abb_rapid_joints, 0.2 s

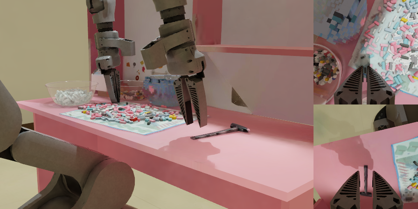R joints 52 -77 -163 -122 -39 27 56, 403 -374 48, 18 -14 -97, 19 98 -10, 44. L joints -17 28 123 -91 -95 57 -3, 514 105 20, 9 -7 -99, -87 -49 -5, 12. Camera -276 -986 258, 66 73 -19, 74 -67 0
T_ROB_R: MoveAbsJ [51.9,-77.4,-163.1,-121.9,-39.4,27.2,55.7], vmax, fine, tool0;
T_ROB_R: g_MoveTo 44.3;
T_ROB_L: MoveAbsJ [-17.2,27.9,122.9,-90.7,-94.9,56.7,-2.8], vmax, fine, tool0;
T_ROB_L: g_MoveTo 12.2;

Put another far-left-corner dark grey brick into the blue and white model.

T_ROB_R: g_MoveTo 45.7;
T_ROB_L: MoveAbsJ [-17.1,27.1,123.0,-90.1,-95.0,57.1,-2.7], vmax, fine, tool0;
T_ROB_L: g_MoveTo 3.6;
